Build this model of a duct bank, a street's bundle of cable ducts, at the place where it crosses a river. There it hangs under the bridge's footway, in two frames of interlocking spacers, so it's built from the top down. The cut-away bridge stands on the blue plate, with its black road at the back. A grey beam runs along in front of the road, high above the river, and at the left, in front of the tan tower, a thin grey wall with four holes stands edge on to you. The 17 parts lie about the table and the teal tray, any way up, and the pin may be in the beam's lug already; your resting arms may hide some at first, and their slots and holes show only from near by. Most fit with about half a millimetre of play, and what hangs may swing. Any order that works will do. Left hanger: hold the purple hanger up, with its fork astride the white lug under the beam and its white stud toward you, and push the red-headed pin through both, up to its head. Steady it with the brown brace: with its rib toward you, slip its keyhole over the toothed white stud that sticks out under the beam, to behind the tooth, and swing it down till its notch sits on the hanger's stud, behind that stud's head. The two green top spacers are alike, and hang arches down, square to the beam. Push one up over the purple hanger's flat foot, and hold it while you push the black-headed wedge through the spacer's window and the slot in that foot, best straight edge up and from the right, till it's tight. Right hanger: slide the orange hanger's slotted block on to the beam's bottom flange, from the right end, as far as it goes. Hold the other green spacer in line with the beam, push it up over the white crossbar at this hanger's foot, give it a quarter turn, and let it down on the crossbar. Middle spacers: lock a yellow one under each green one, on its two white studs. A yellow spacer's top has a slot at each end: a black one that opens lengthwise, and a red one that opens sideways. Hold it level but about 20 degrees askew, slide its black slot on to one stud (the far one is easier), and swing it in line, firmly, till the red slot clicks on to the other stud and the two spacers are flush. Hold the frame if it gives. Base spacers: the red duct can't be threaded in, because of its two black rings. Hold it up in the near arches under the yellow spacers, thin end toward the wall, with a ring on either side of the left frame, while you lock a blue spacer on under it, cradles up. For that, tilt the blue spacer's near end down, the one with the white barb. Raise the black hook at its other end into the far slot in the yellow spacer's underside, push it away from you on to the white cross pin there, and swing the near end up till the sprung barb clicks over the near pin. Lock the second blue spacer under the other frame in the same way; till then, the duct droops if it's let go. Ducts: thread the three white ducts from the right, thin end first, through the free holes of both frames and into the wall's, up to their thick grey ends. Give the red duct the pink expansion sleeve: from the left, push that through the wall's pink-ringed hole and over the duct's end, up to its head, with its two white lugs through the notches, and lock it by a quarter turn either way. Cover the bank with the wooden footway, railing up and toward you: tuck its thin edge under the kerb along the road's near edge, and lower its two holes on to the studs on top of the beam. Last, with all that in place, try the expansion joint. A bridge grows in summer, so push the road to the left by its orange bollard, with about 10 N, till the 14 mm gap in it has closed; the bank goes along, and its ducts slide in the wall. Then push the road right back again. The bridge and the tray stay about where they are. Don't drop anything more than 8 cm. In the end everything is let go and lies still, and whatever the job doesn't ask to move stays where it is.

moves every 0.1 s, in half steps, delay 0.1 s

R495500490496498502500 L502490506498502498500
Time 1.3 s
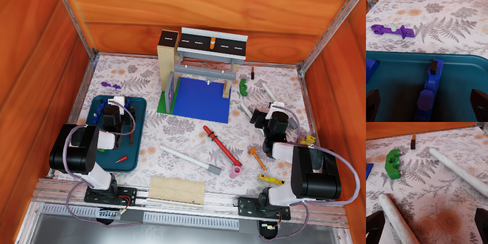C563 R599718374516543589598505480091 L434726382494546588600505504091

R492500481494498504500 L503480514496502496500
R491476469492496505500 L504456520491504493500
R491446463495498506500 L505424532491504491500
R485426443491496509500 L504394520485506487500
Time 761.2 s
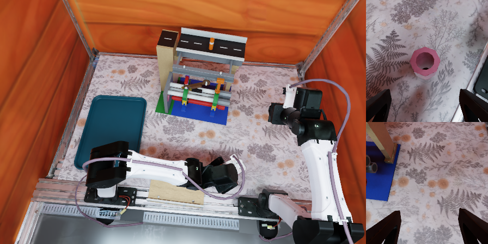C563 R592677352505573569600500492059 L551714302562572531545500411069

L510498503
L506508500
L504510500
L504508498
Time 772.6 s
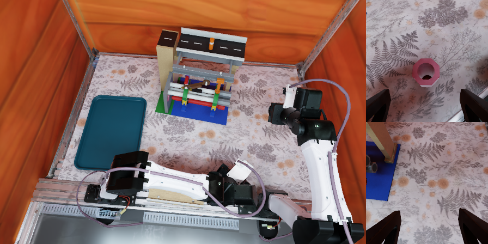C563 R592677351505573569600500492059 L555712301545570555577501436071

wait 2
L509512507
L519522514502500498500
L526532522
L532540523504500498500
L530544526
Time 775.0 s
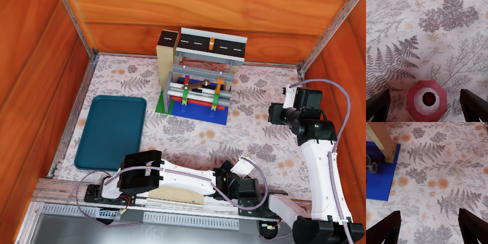C563 R592677351505573569600500492059 L560720308543569558578504438071

L504500496
L502502496
L500504496
L500504496
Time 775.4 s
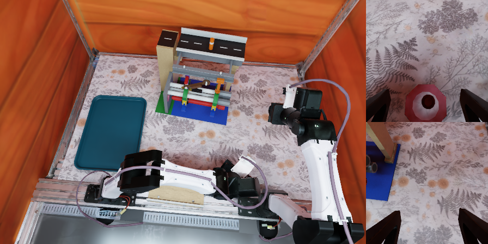C563 R592677351505573569600500492059 L561720308544569557578503437071

hold
hold
hold
L498502500500500500460
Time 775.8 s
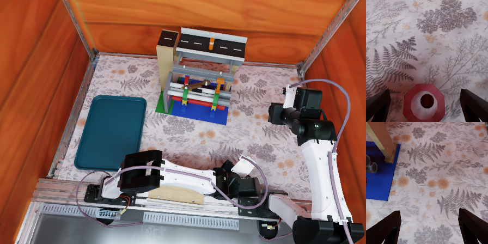C563 R592677351505573569600500492059 L561720308544569557578502437071

L498502500500500500460
L498502500500500500460
L498502500500500500466
L498502500500500500466
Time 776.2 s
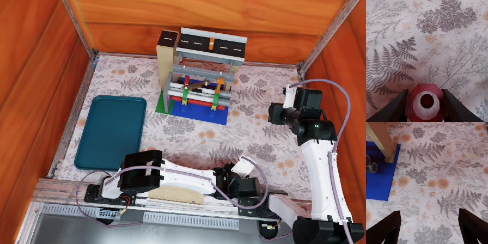C563 R592677351505573569600500492059 L561720308544569557578502437034

L498502500500500500467
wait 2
L496502500
L496502500
L496502500
L496502500
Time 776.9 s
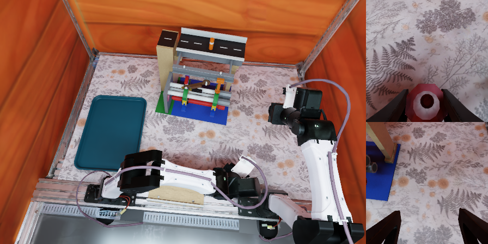C563 R592677351505573569600500492059 L561720308545569557577502437034

L496502500
L496502500
L496502500
L496502500
L496502500
L496502500
L496502500
L496502500
L496502500
L496502500
L496502500
L496502500
L490486501
L484472501500500506490
L484444501
L486414501
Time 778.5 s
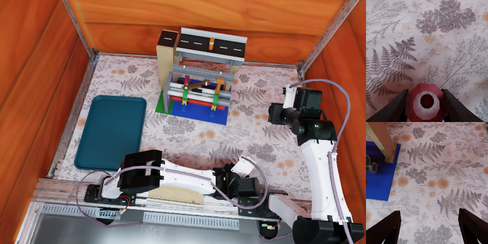C563 R592677351505573569600500492059 L561720308544570557577502437034

L475412490498502502490
L466414481496504498490
L447432470494506495490
L433462463491508493490
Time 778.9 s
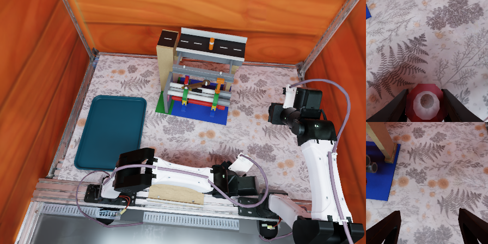C563 R592677351505573569600500492059 L555714308540572556577507437034

L441484461491508493490
L447490470491510493490
L456486481489510489490
L459482489489510487490
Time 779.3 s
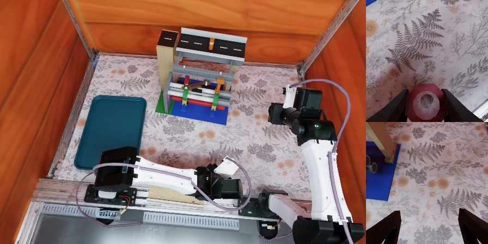C563 R592677351505573569600500492059 L540717304537576553574511433034

L473472516491514483490
L487466543492516479490
L495462561492516479490
L512452569496522476490
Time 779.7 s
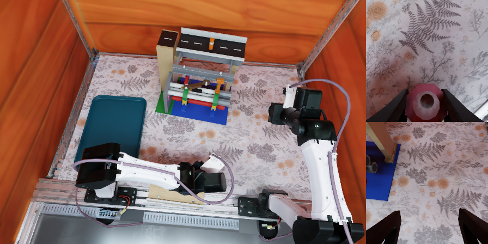C563 R592677351505573569600500492059 L529719308537580548571509430034

L530444568500530472490
L537444555502530474490
L565446537504534474490
L590446519506538473490
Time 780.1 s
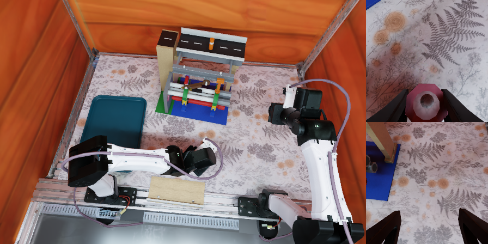C563 R592677351505573569600500492059 L526719320542579544566506425034

L601448512506536473490
L601452514504532474490
L595448514504526474490
L579446512504520474490
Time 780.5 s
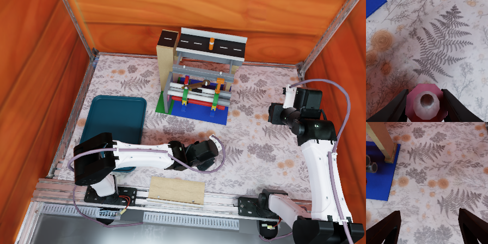C563 R592677351505573569600500492059 L533719322550578537555504417034

L573444510504516476490
L571448508504514476490
L571448510504514478490
L569450510504514478490
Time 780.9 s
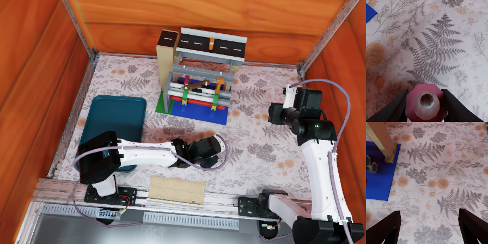C563 R592677351505573569600500492059 L537719323554577534550503413034

L567450513504512478490
L567450513504512476490
L563450511504510476490
L557448509504508478490
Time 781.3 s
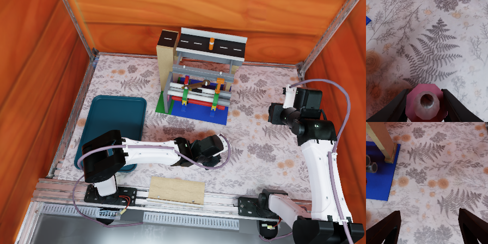C563 R592677351505573569600500492059 L540719324555577532546503411034

L555446508504506478490
L553446508502506478490
L551450508502506478490
L549450508502504478490
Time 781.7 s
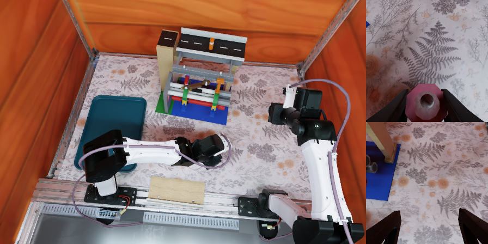C563 R592677351505573569600500492059 L541719324556576531545503411034

L547450510502504480490
L541456509503504482490
L527470506501502486490
L512490501500502494490
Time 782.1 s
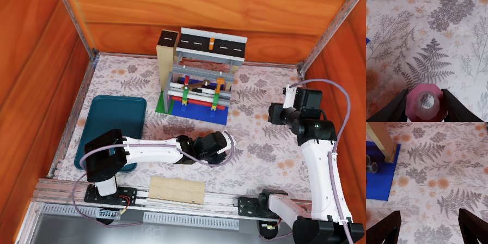C563 R592677351505573569600500492059 L546713325563572531544501410034

hold
hold
hold
hold
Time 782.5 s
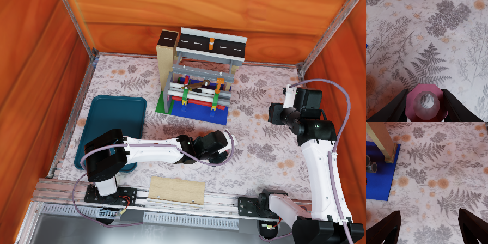C563 R592677351505573569600500492059 L547713325564571530543499410034

hold
L496504500
L494510498500498502490
L492516499
L488520497500498504490
L488522497
L486530495498498506490
L486536495498498506490
L484540497499498508490
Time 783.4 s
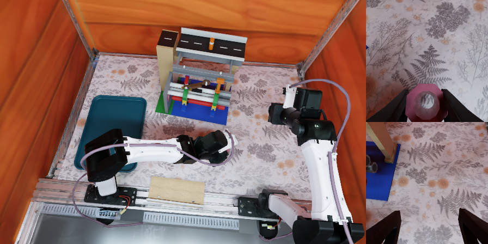C563 R592677351505573569600500492059 L548713325565570530543499410034

L482544497501498508490
L480544502501496508490
L480542504503496508490
L480540506504494506490
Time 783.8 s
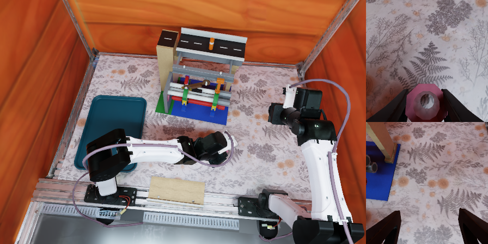C563 R592677351505573569600500492059 L547715325564571530543499410034

L480540506504494506490
L480540504502494506490
L482536503502496506490
L482534505502496506490
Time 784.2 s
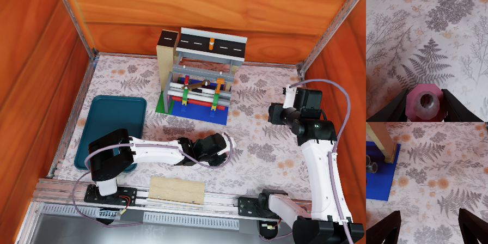C563 R592677351505573569600500492059 L547718325564571530543499410034

L482534503502496506490
L484534503502496506490
L486532501502496506490
L488528501502498504490
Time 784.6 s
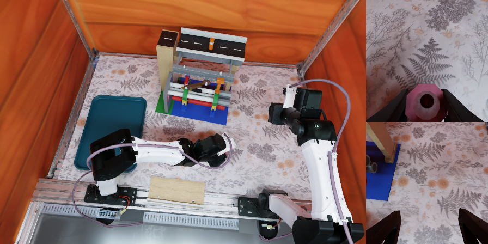C563 R592677351505573569600500492059 L548720325564570530543499410034

L488524499
L488522497500498504490
L490522497
L488522497
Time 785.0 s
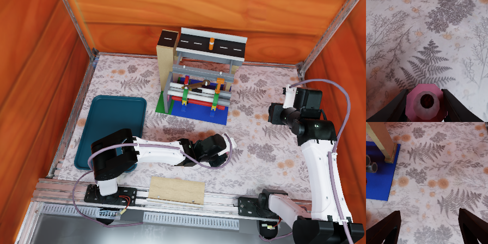C563 R592677351505573569600500492059 L548720325565569531543499410034

L488522499
L486522499
L486520497
L486522497
L486522497
L486520497
L486520497
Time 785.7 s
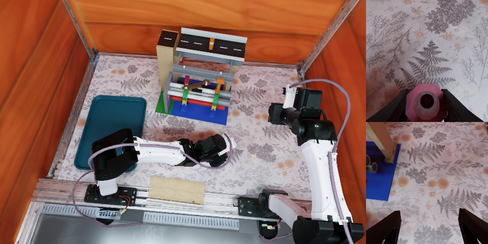C563 R592677351505573569600500492059 L549720325566569531543499410034

L500500500500500500490
hold
hold
hold
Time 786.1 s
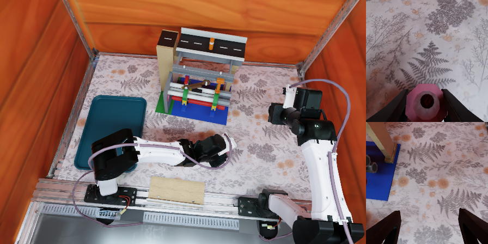C563 R592677351505573569600500492059 L549720325566568531543499410034

L500500498500500500522
L500500498500500500522
L500500500500500500520
hold
hold
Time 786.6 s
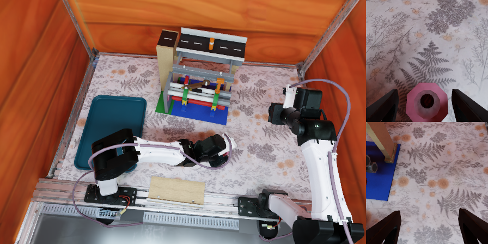C563 R592677351505573569600500492059 L549720325566568531543499410054

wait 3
L494494495500500502500
L489488487498502502500
L474476482
L462460479
L449440470500498498505
L447424466502496494505
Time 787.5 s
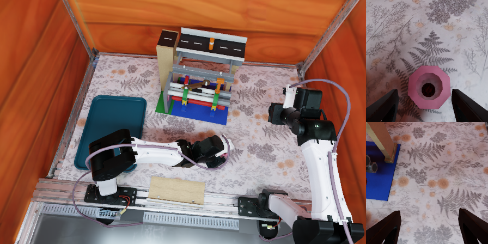C563 R592677351505573569600500492059 L546722324563571530543500410054

L434438453504488494510
L421462446504478496508
L401482442506464496507
L389488447509452491500
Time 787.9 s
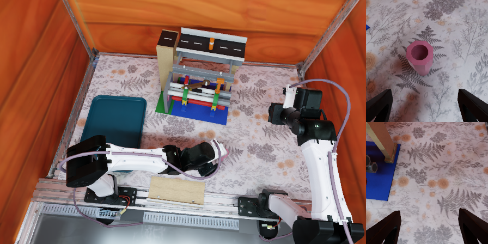C563 R592677351505573569600500492059 L535714315564569534546501411067

L428474474507440489500
L470462502503432488500
L537460541495418492500
L581464562490412497500
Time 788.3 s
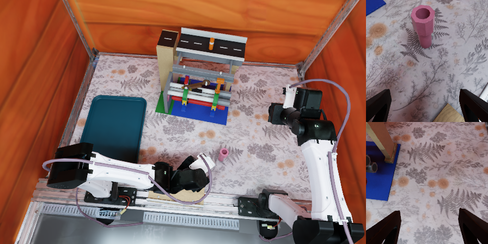C563 R592677351505573569600500492059 L526713307556568548563503423069

L591480563490414499500
L569500559492422503500
L526510550496436506500
L501510542499452508500
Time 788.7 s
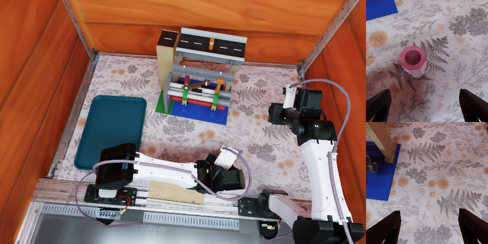C563 R592677351505573569600500492059 L546712313537570561587497450069

L480500530503468508500
L478490524504478506500
L480486520504486504500
L486486519504490502500
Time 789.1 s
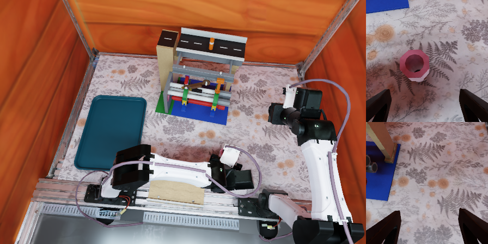C563 R592677351505573569600500492059 L547714315527572564593498463069

L487486517504492502500
L489484517506492502500
L491486515504494502500
L497488510
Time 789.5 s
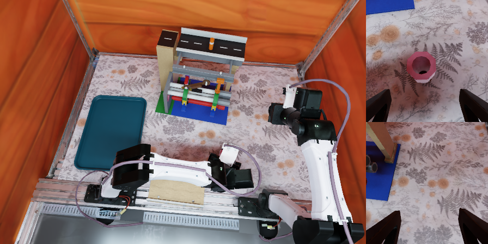C563 R592677351505573569600500492059 L546714316525572565594499465069

L496494506
hold
hold
hold
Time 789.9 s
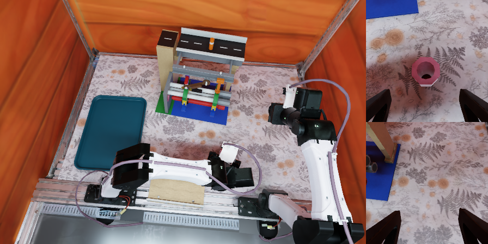C563 R592677351505573569600500492059 L545713318523571566594500467069

hold
L506510500498502498500
L510522503496504498500
L513532513
L516538521496504498500
L513540515496506500500
L513540511496508502500
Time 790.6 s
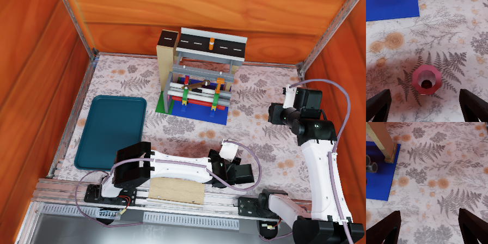C563 R592677351505573569600500492059 L546714321523570567595499468069

L513538507496508502500
L512536503496508502500
L508536503496508502500
L508536503496506502500
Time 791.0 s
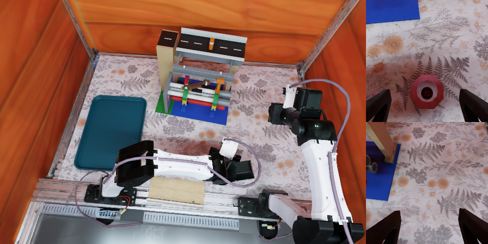C563 R592677351505573569600500492059 L547715324523570568595499469069

L508536505496506502500
L508534503496506502500
L508530503496506502500
L508526501498506502500
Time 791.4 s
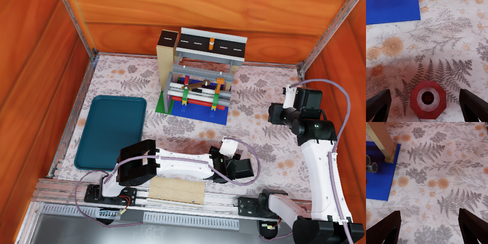C563 R592677351505573569600500492059 L547717326523570568595499469069

L506526500496506502500
L506524498496506502500
L506522496496506502500
L507522493496506502500
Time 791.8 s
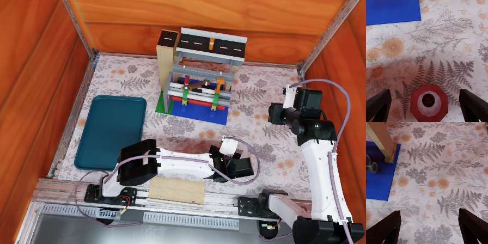C563 R592677351505573569600500492059 L547718326522570568595500469069

L507522493496508502500
L507520493496508502500
L505518494496506500500
L504516494
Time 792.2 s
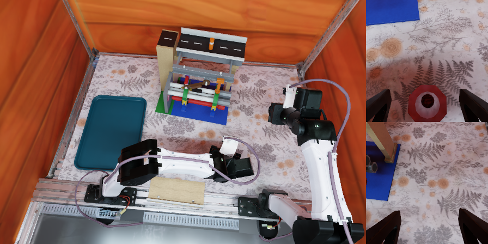C563 R592677351505573569600500492059 L548718326523570568595500468069

L500514496
L500508498
hold
hold
